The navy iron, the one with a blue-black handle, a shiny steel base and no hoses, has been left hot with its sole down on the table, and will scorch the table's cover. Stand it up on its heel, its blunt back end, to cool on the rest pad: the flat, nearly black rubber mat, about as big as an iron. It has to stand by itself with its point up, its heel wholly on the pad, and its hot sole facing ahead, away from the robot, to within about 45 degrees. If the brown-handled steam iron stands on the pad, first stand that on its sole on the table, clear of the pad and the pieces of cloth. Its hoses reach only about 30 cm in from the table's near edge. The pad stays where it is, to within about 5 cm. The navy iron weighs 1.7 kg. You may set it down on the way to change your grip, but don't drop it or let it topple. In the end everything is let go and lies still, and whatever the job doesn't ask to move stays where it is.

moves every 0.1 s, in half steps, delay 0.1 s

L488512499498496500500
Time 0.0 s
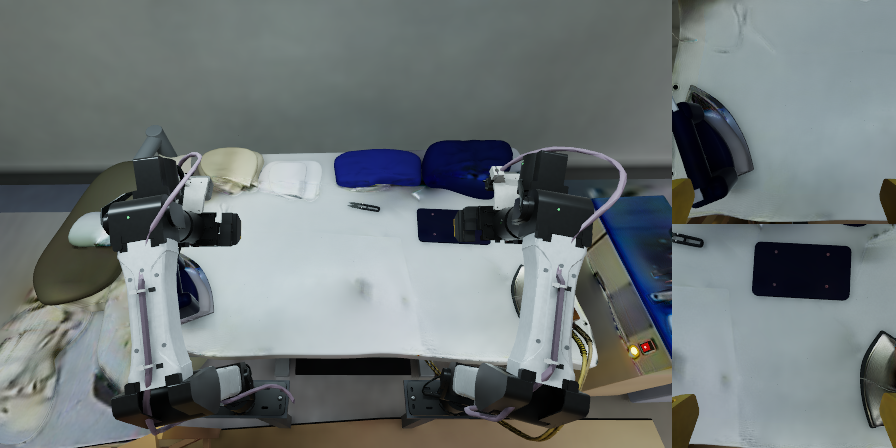C557 R574656347500588547600500500094 L433656347500588547600500500094

L476524497496494500500
L458544495494488499493
L448552494496486500493
L445556490494486499500
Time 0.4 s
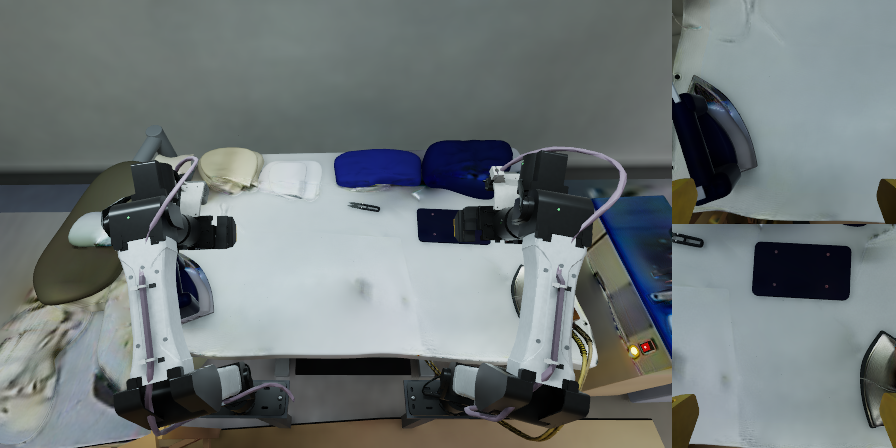C557 R574656347500588547600500500094 L428662347498590543600500505090

L445552488496486498495
L447552490496486498495
L447554490496486498500
L462538494498492498500
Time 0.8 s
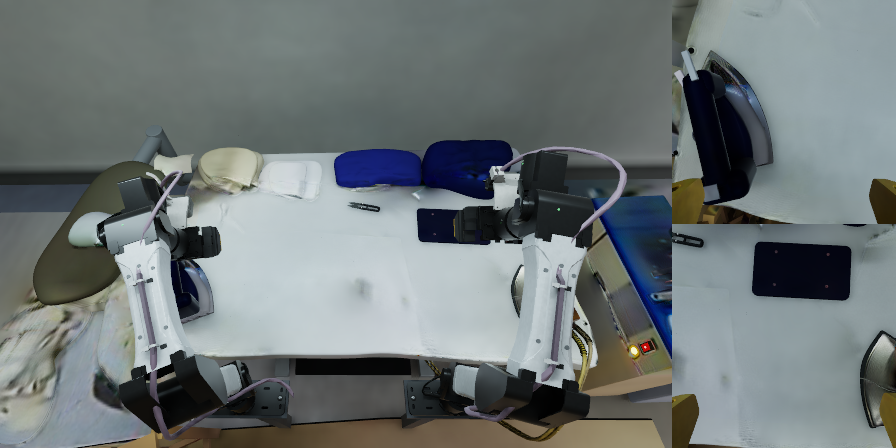C557 R574656347500588547600500500094 L418672346494592539599499516084

L460540494496492498494
L454548497496490498494
L444562494492486497500
L458552493492490497500
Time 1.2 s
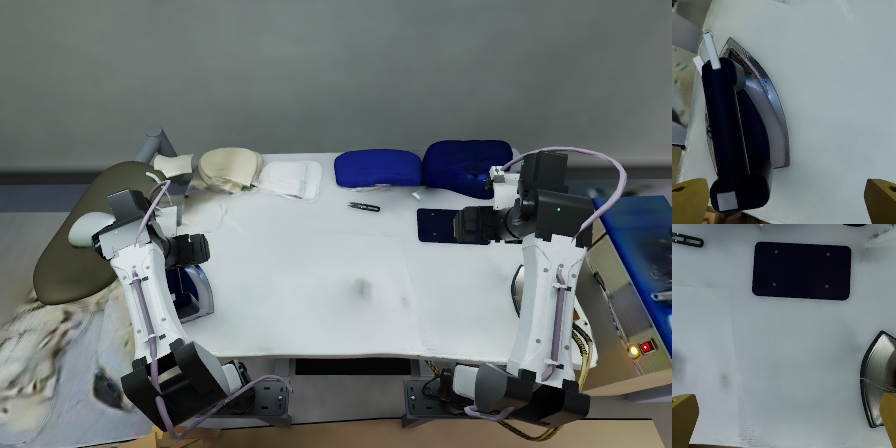C557 R574656347500588547600500500094 L410680345492593536597500523079

L460546494494490497495
L460540496496490500495
L460540496494490499500
L466538494494492499500
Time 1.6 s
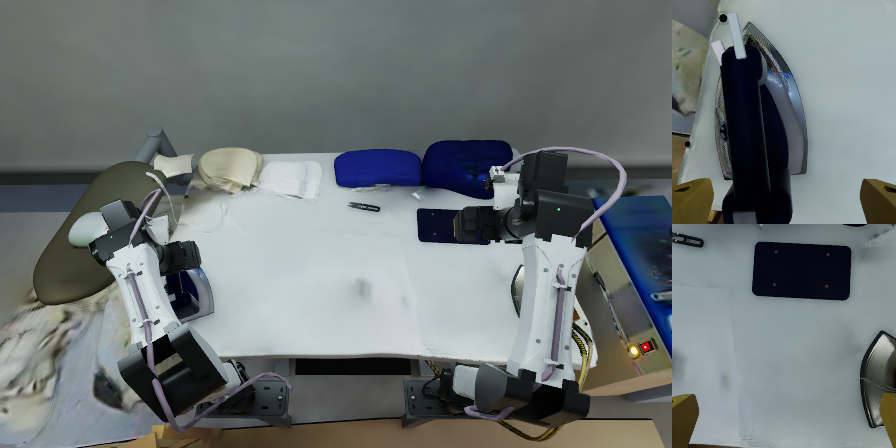C557 R574656347500588547600500500094 L403688344491594532596499530074

L470530495496494500500
L476524495496494500500
L480520496
L482518496498496500500
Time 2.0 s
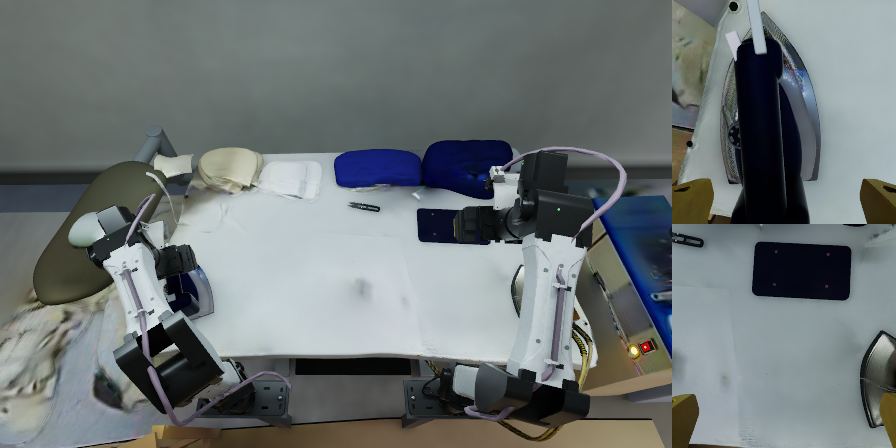C557 R574656347500588547600500500094 L400693343491595530594499533074

L482516496498496500500
L482516498498496500500
L482516498496496502500
L484516496
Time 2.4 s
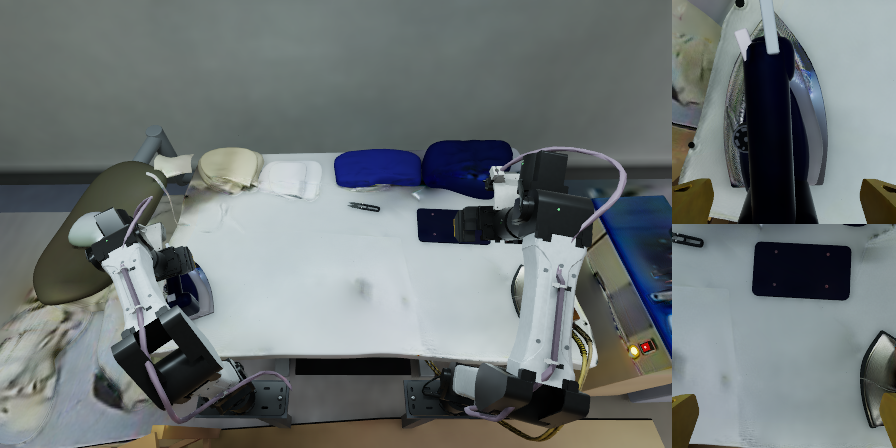C557 R574656347500588547600500500094 L398695343491595529594499535074

L486510496
L490506497
L492504497
L492504497
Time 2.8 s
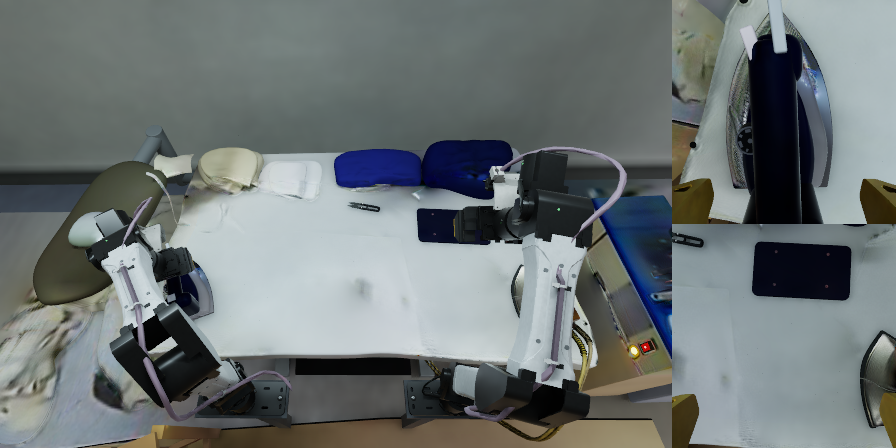C557 R574656347500588547600500500094 L397696343490596528594499535074

L492504497
L494504497
L496502500
hold
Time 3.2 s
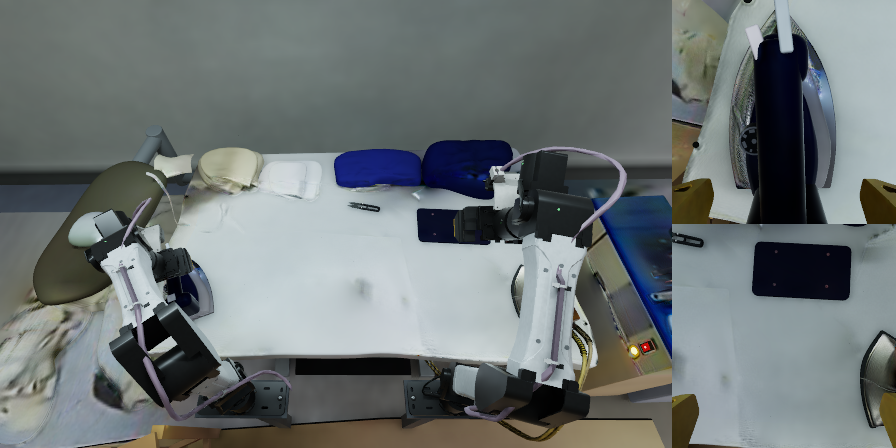C557 R574656347500588547600500500094 L396696343490596528593500536074

hold
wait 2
L496516502496498498500
L492534503490496495500
L492548503487496495500
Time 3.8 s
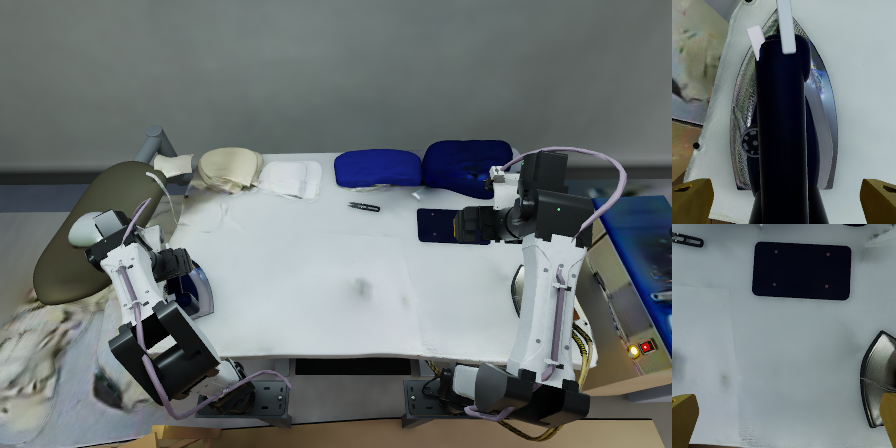C557 R574656347500588547600500500094 L395698343490596526593500536074

L496546502489496495500
L498538500490496495500
L502530500492496497500
L502524502492498497500
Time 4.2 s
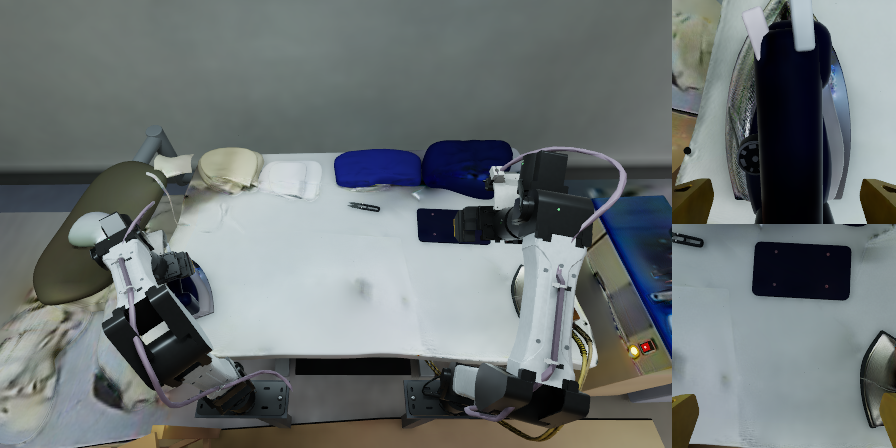C557 R574656347500588547600500500094 L394705344492598520593500536074

L504520502494498497500
L504516502
L504514502496496498500
L506516503494496497500
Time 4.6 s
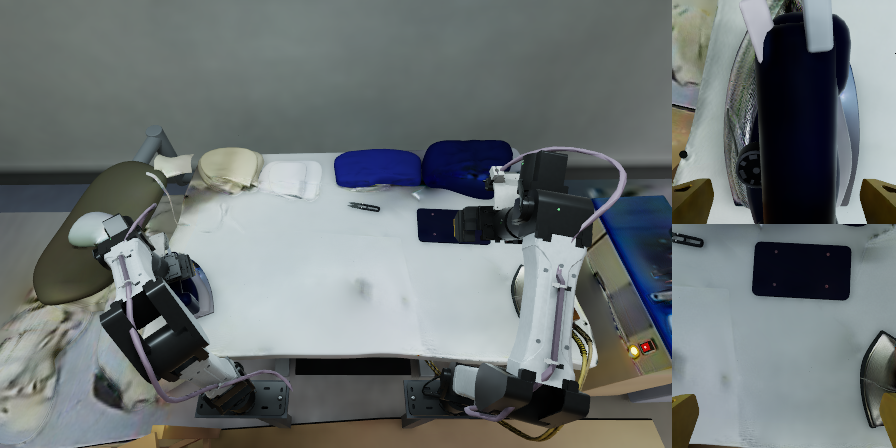C557 R574656347500588547600500500094 L393708343493598518593500537074

L506520503494496497500
L504512502496498498492
L506506503498498498492
L508502503
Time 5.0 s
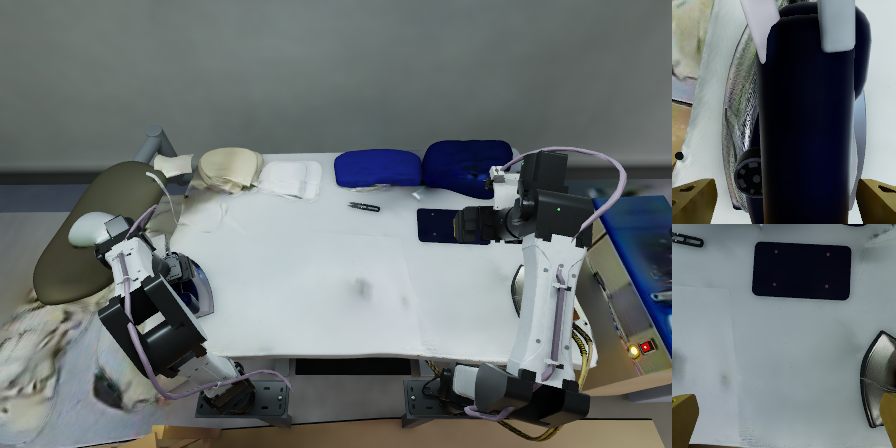C557 R574656347500588547600500500094 L393711343494599515593500537069

L508500503
L508500503
L508500503
L506500503500498498460
L506500503500500500460
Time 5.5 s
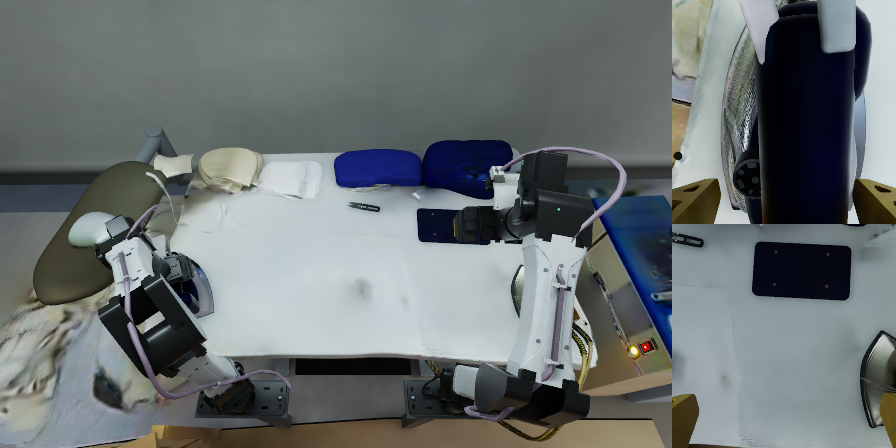C557 R574656347500588547600500500094 L393711343494599515593500538057

L504500502500500500460
L498500498498498502467
L496500498498498502468
L496500498500498502468
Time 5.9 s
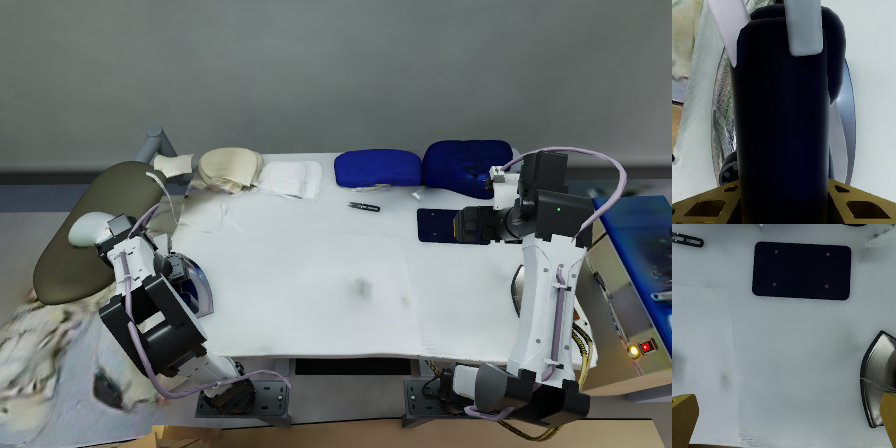C557 R574656347500588547600500500094 L394711344495599516593499537033

L496500498
L496500498
L496500498
L496500498
L496500498
L496500498
L496500498
L496500498
L496476498
L498452498
L496426502
L493402505
L483404522513500507490
L476412538521500512490
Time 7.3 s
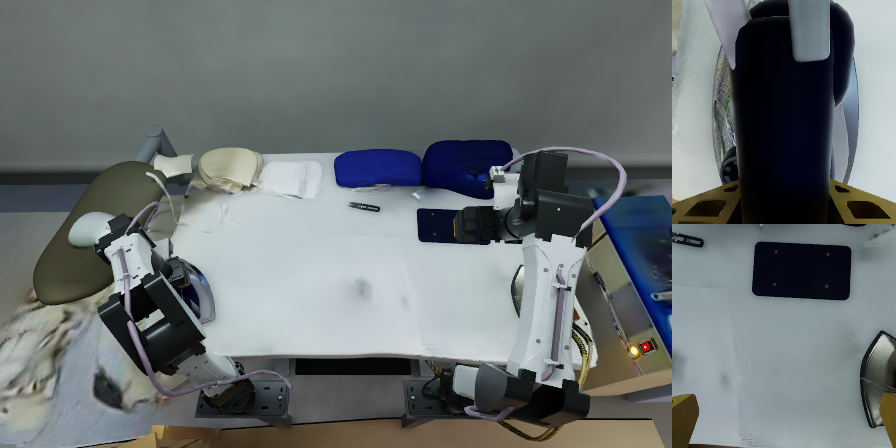C557 R574656347500588547600500500094 L397709339500600504592498538033

L473418543526502517490
L473420543526502517490
L473420541526500517490
L473420541527500515490
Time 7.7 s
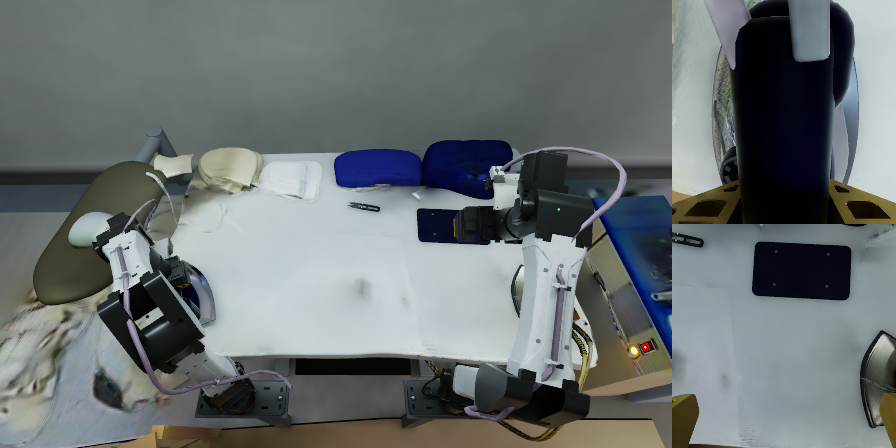C557 R574656347500588547600500500094 L397709339501600503592498538033

L476424538525500515490
L483434530521502514490
L490448521517502510490
L495462511513502507490
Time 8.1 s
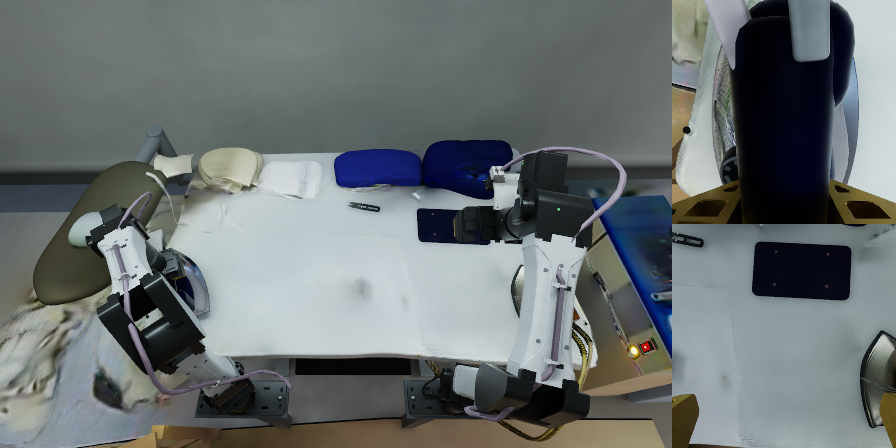C557 R574656347500588547600500500094 L394703342497600509592500538033

L497476508508500503490
L499490506
L499496506
L499500506
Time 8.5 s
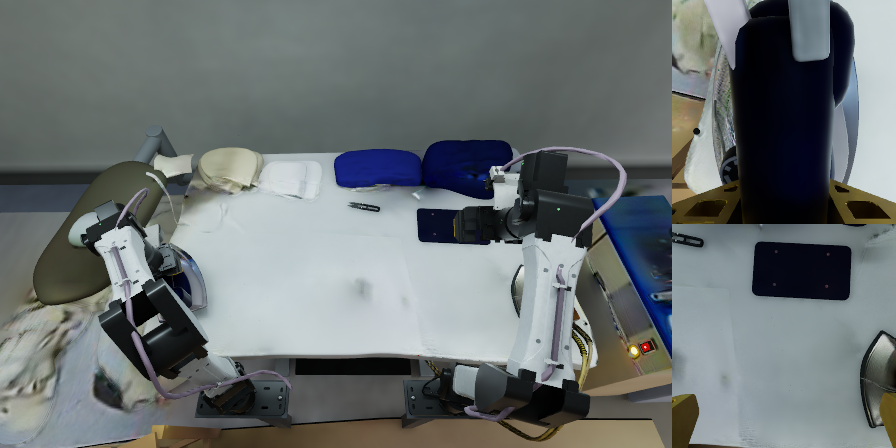C557 R574656347500588547600500500094 L394699343495599513593500538033

L498500504
L508500503502502500490
L520500502
L546502501502504500490
L573502498500506500490
L595510492498506498490
L602524485494504495490
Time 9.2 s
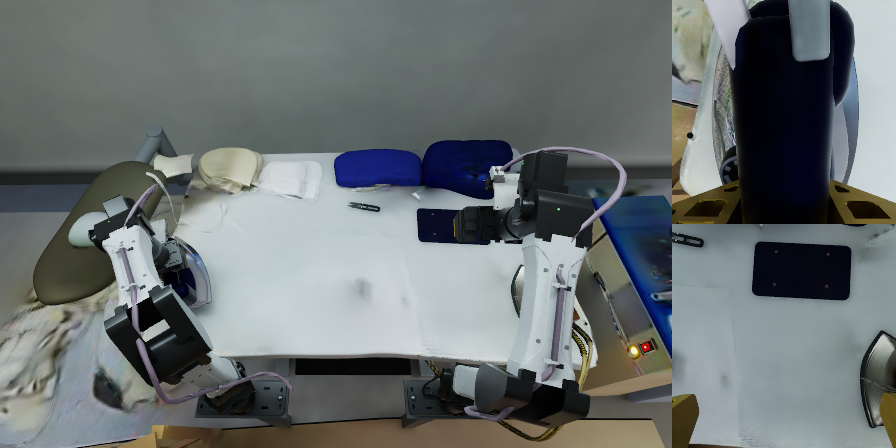C557 R574656347500588547600500500094 L400696346493598517594501534033

L599534479490502495490
L565536479489498495490
L561532478490496497490
L569530479490498499490
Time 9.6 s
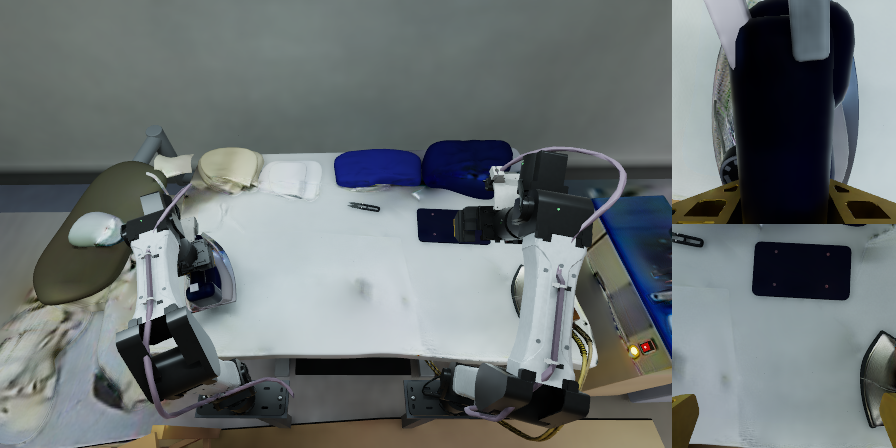C557 R574656347500588547600500500094 L415695346496598519596498528033

L581532477490498501490
L569532479490498499490
L569534479488496499490
L569536477488496501490
